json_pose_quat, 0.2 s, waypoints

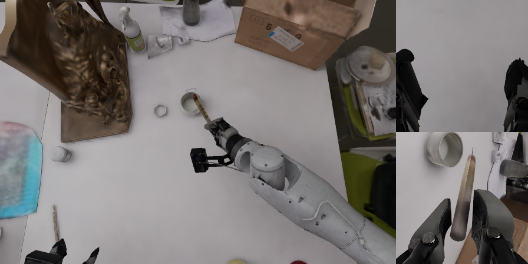R 657 49 236, 62 47 -63, 63 18 75, 19. L 329 418 242, 75 -16 -64, -22 -98 0, 80. Camera 461 99 940, 25 -1 -97, -3 -100 0
{"right": {"position": [0.657, 0.049, 0.236], "rotation": [0.145, 0.495, 0.755, 0.404], "gripper": 0.019}, "left": {"position": [0.329, 0.418, 0.242], "rotation": [0.045, 0.900, -0.099, 0.422], "gripper": 0.080}}

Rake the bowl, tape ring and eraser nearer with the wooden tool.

{"right": {"position": [0.665, 0.056, 0.232], "rotation": [0.149, 0.485, 0.759, 0.407], "gripper": 0.000}}
